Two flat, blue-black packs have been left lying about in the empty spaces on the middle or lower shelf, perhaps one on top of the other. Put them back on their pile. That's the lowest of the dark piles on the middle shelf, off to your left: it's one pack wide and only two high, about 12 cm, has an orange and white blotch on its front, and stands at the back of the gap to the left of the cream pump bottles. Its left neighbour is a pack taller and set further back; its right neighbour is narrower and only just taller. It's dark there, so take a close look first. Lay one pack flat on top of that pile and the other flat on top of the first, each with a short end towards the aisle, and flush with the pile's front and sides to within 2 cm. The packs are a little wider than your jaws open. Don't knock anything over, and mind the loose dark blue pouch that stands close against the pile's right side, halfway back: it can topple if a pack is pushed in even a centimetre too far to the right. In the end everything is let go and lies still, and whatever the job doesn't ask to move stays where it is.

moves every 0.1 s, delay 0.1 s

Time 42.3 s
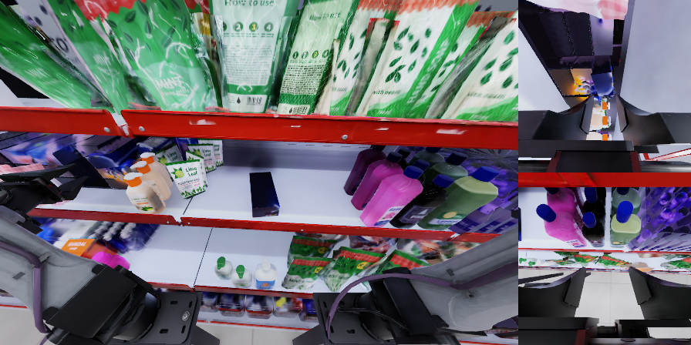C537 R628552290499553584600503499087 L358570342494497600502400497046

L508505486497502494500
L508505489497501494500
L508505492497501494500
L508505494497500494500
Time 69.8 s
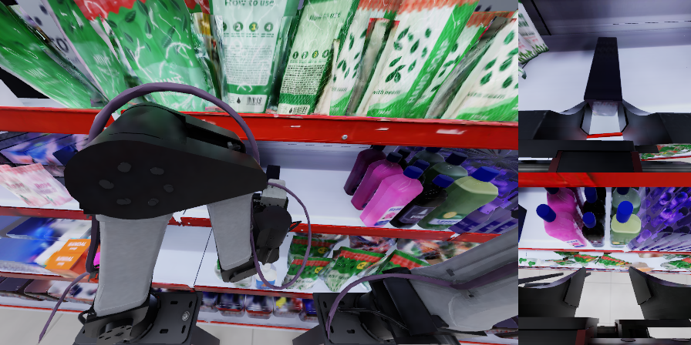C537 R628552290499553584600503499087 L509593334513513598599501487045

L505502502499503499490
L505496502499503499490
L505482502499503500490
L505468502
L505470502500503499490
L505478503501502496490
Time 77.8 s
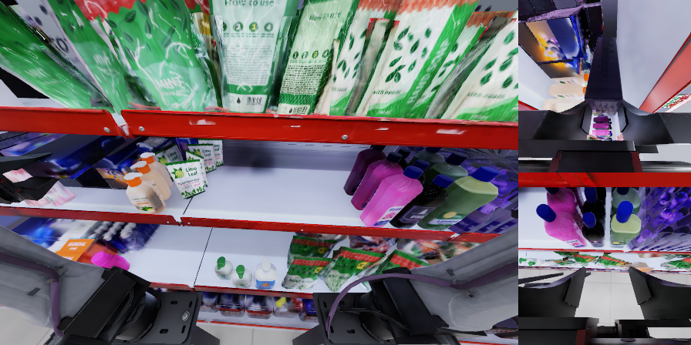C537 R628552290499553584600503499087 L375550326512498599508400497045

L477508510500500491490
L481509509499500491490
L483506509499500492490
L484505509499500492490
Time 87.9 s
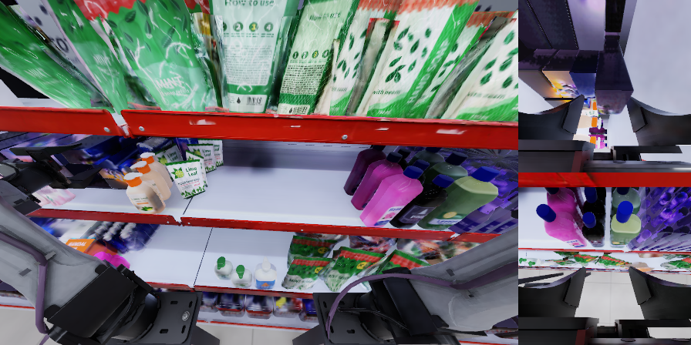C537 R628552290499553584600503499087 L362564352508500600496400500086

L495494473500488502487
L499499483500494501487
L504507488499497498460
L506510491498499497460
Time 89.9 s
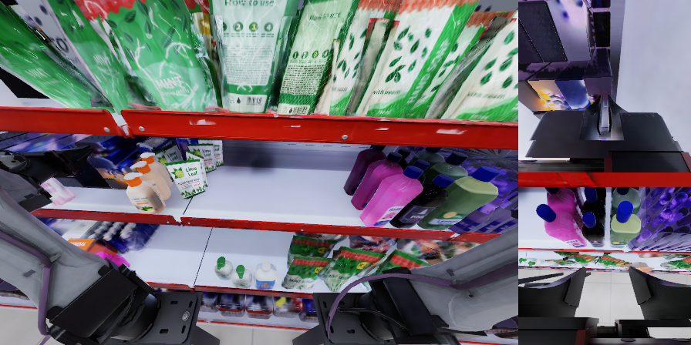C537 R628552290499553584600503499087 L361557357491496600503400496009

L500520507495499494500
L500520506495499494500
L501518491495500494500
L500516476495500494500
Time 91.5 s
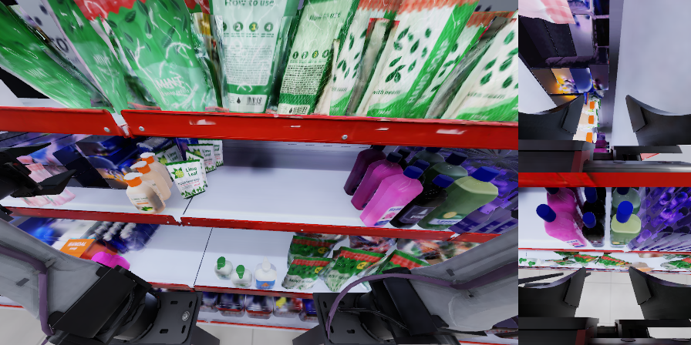C537 R628552290499553584600503499087 L358557340492497600503400497087

L513508485497504494500
L512509484497503494500
L513509487497503494500
L513509490498503494500
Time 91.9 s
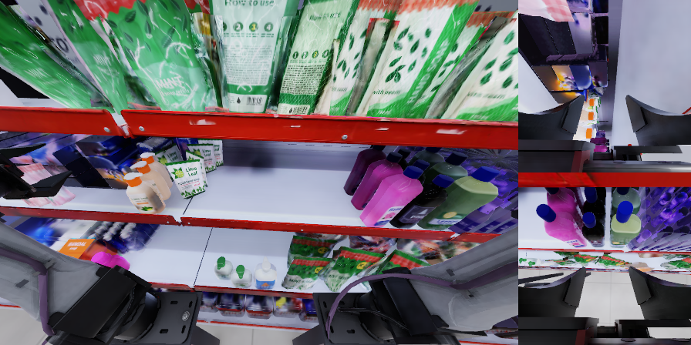C537 R628552290499553584600503499087 L358556337493497600503400497087

L513509493498503494500
L512509494498502494500
L511509494498502494500
L511509494498502494500
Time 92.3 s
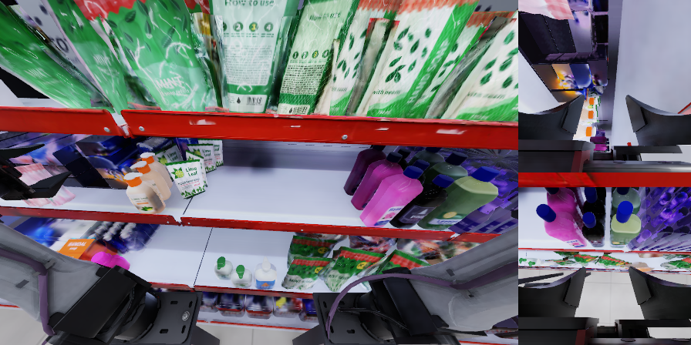C537 R628552290499553584600503499087 L358556336494497600502400498087

L511509494498502495500
L511509494498502495500
L511509494498502495500
L511509494498502495500
L511509494498502495500
L509507495498502495500
L505503496498501497500
L503501498
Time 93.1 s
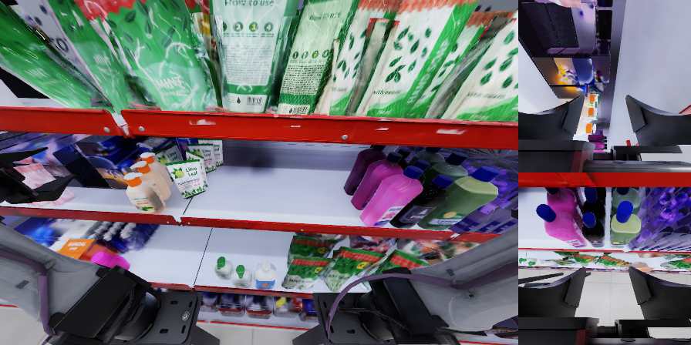C537 R628552290499553584600503499087 L361558335495499600499400499087

L502502499
L502503499
L501504499
L501504499
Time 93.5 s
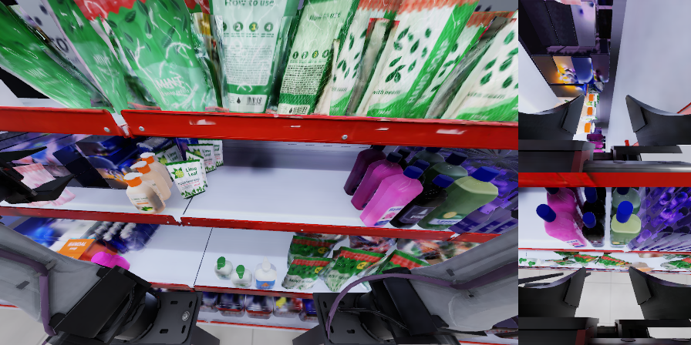C537 R628552290499553584600503499087 L361557335496499600498400499087

L501503499
L501503499
L501503499
L501503499
L501503499
L501503499
L501502499
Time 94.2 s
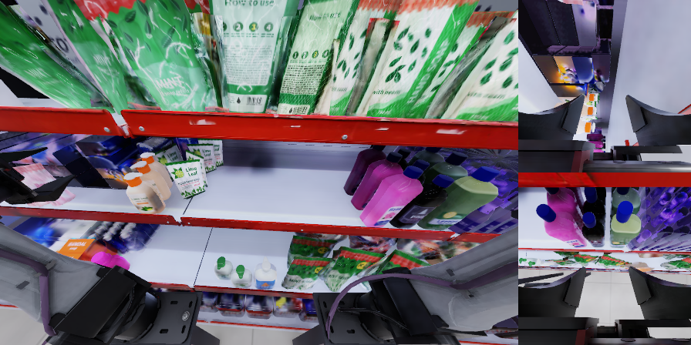C537 R628552290499553584600503499087 L361558335496500600497400500087

hold
hold
hold
hold
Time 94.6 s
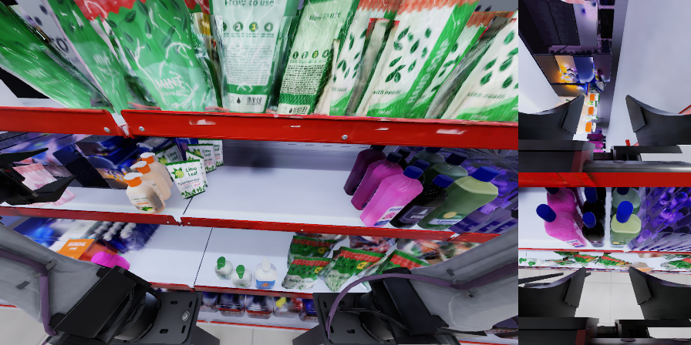C537 R628552290499553584600503499087 L361558335496500600498400500087

hold
hold
hold
hold
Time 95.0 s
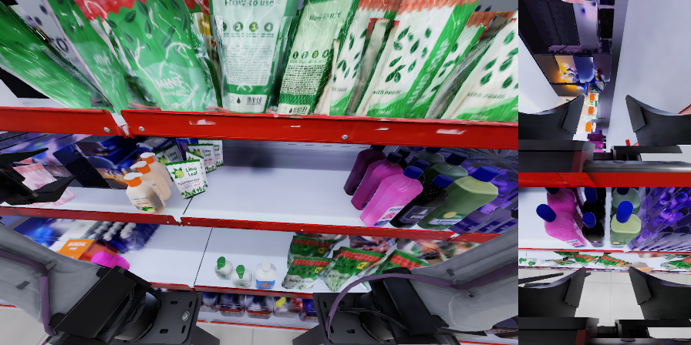C537 R628552290499553584600503499087 L361558335496500600498400500087

hold
hold
hold
hold
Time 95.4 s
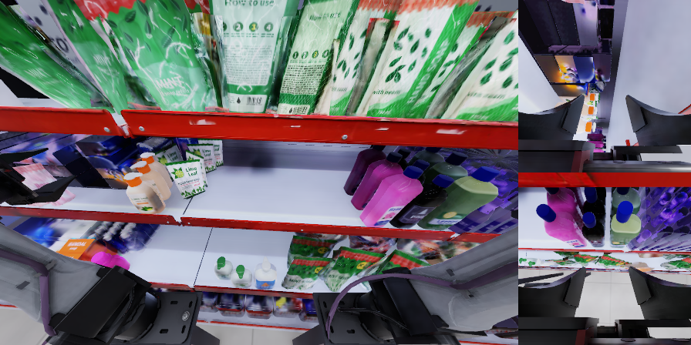C537 R628552290499553584600503499087 L361558335496500600498400500087

hold
hold
hold
hold
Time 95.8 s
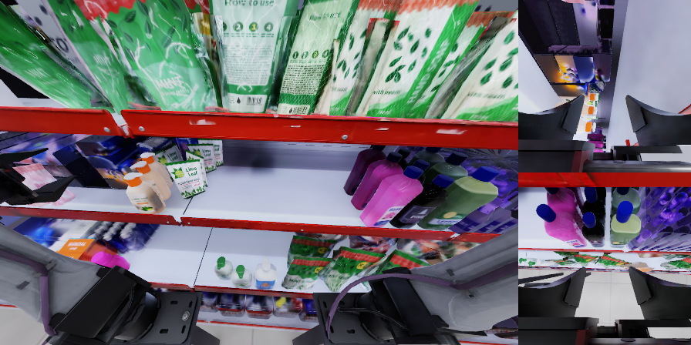C537 R628552290499553584600503499087 L361558335496500600498400500087

done
